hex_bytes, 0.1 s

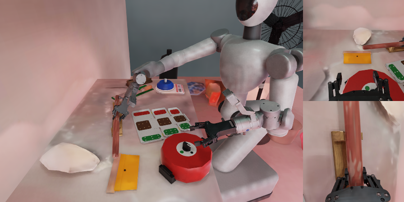R -201 595 827, -49 76 -42, -81 -58 -12, 29. L 156 434 494, -95 30 -3, -4 -4 100, 70. Camera 646, 0 51 86, 100 1 0

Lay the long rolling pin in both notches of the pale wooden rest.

7FF8068027E4805802522800800800800800800000
